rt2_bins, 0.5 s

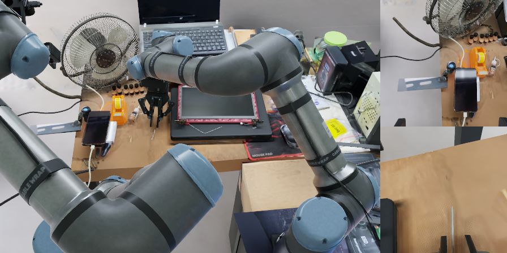R 512 96 20, -66 15 -73, 22 98 -1, 21. L 374 367 413, 46 -1 -89, -1 -100 1, 88. Camera -391 25 1032, 66 -4 -75, -6 -100 0

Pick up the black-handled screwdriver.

0 128 128 127 128 128 128 197 128 128 128 128 128 128 0
